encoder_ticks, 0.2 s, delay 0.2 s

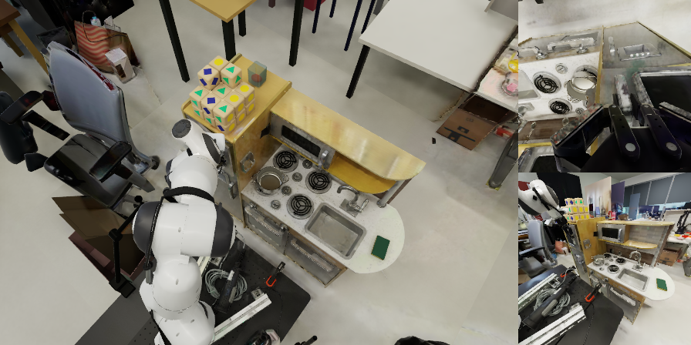R joints -7 15 45 -127 -44 145 74, 493 338 332, 30 -3 -95, 7 100 -1, 20. Camera 90 -229 1515, 35 30 -89, 65 -76 0
1967,2224,2555,608,1548,3699,2889,20

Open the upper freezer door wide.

2078,2170,2587,565,1585,3614,3166,0
